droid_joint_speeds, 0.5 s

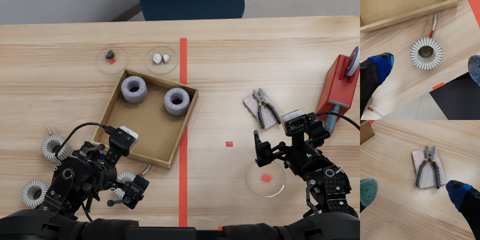R joints -15 28 1 86 18 21 -9, 306 -198 105, 79 31 -52, 38 -92 3, 82. L joints 16 -31 13 122 -25 -7 74, 191 137 118, 29 -19 -94, -53 -85 0, 88. Camera -1 -11 865, 39 3 -92, 2 -100 -3

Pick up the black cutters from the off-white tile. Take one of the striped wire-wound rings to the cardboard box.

[0.41, -0.10, -0.12, -0.44, -0.04, -0.03, -0.13, 0.15, -0.47, -0.02, 0.42, -0.30, -0.05, 0.29, 0.43, 0.06]
